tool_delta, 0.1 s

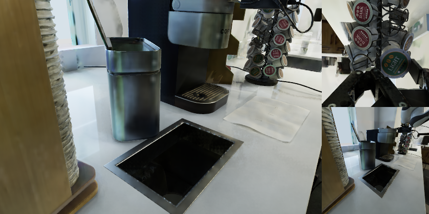R 405 -24 892, 48 48 73, -84 0 55, 49. Camera 297, 2 42 91, 100 -4 0

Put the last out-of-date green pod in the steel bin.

R502498487499502499490
